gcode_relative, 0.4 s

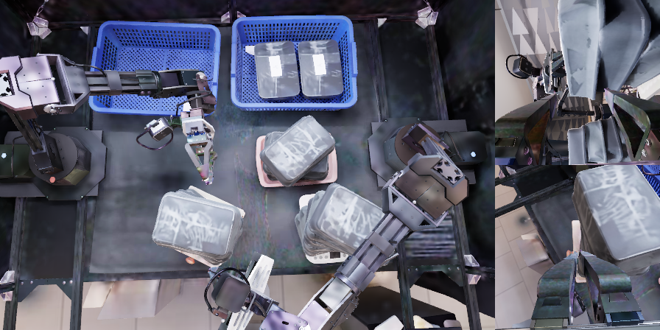R -281 52 246, 39 72 -58, 88 -48 0, 0. L -87 66 232, -100 -6 -2, 2 -4 -100, 59. Camera -208 -14 952, 20 -1 -98, -3 -100 1

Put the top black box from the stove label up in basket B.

T2 G91 G1 X-0.3 Y0.4 Z0.1 A0.0 B-0.2 C-0.1 S59.8
